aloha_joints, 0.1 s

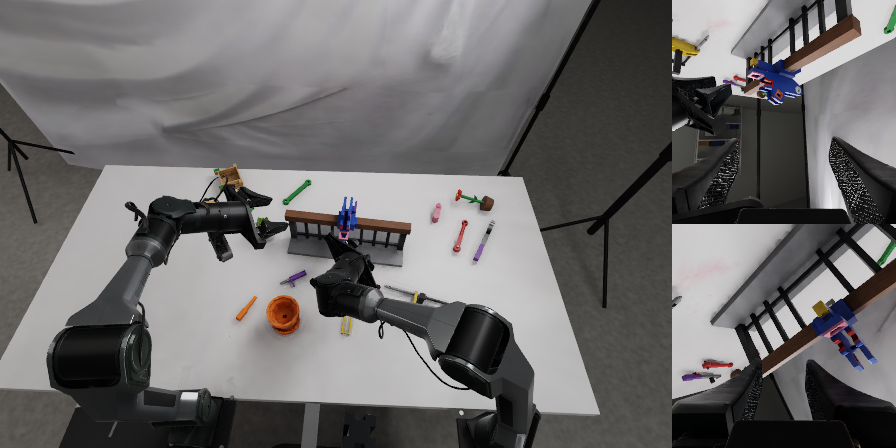R joints 45 115 -79 -60 63 -36, 351 -15 157, 77 -23 -60, 56 69 46, 35. L joints 8 87 -61 -65 56 -85, 367 176 270, 49 -71 -51, 83 56 1, 74. Camera -98 10 910, 57 4 -82, 6 -100 0
[0.133, 1.518, -1.073, -1.129, 0.976, -1.492, 0.74, 0.779, 2.011, -1.387, -1.053, 1.101, -0.623, 0.36]

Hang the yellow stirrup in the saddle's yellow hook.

[0.133, 1.518, -1.073, -1.129, 0.976, -1.492, 0.74, 0.794, 1.971, -1.349, -0.912, 1.132, -0.269, 0.41]
